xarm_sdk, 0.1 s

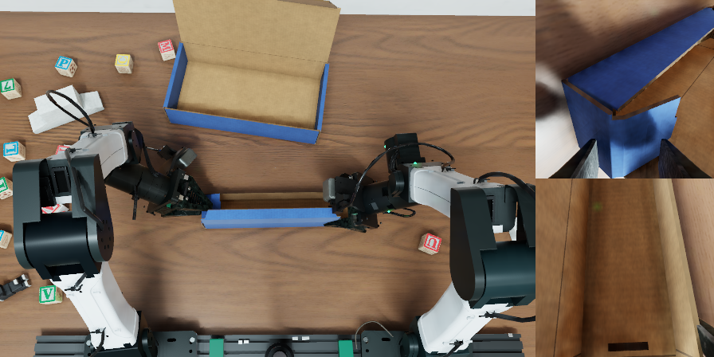R 271 -106 25, -2 74 -67, 100 2 -1, 64. L 266 150 49, -20 -78 -60, 4 -61 79, 37. Camera 40 41 903, 32 -2 -95, 0 -100 2
right.set_servo_cartesian([271.4, -106.0, 24.9, -179.5, -47.7, 90.9])
right.set_gripper_position(577)
left.set_servo_cartesian([266.4, 150.0, 49.1, 127.1, 8.8, -8.1])
left.set_gripper_position(339)

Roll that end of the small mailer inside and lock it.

right.set_servo_cartesian([271.6, -106.0, 25.1, -179.6, -47.8, 91.0])
right.set_gripper_position(572)
left.set_servo_cartesian([258.3, 146.8, 45.7, 135.6, 11.9, -6.0])
left.set_gripper_position(344)
